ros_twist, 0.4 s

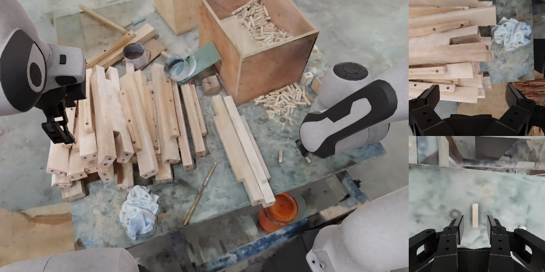R 287 -308 56, -6 -1 -100, -26 97 0, 30. L 337 299 315, 2 0 -100, -100 1 -2, 85. Camera -67 72 882, 48 -8 -87, -18 -98 -1

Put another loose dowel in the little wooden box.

right_twist: {linear: {x: 0.001, y: 0.000, z: -0.012}, angular: {x: 0.00, y: 0.00, z: 0.00}}
right_gripper: {position: 0.030}
left_twist: {linear: {x: 0.000, y: 0.000, z: 0.000}, angular: {x: 0.00, y: 0.00, z: 0.00}}
left_gripper: {position: 0.085}
